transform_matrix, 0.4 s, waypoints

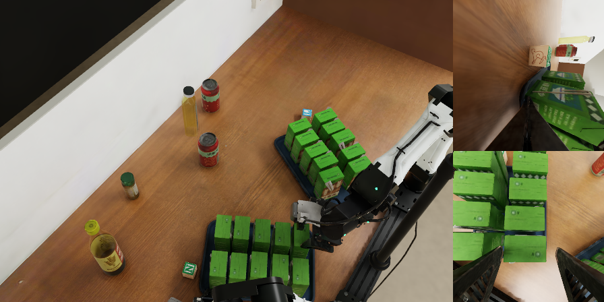R 177 99 120, 50 21 -84, 49 -87 7, 79. L 301 339 19, 46 -76 -45, 23 -40 89, 0. Camera 78 580 1101, 33 -47 -82, -82 -58 0
right matrix: 0.715 0.493 0.496 0.177 0.450 -0.867 0.214 0.099 0.536 0.070 -0.842 0.120; gripper: 0.079
left matrix: 0.858 0.225 0.463 0.301 0.514 -0.395 -0.761 0.339 0.012 0.891 -0.455 0.019; gripper: 0.000

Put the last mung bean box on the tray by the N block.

right matrix: 0.705 0.485 0.518 0.178 0.404 -0.874 0.269 0.108 0.584 0.019 -0.812 0.150; gripper: 0.080
left matrix: 0.875 0.267 0.403 0.289 0.483 -0.458 -0.746 0.339 -0.015 0.848 -0.530 -0.001
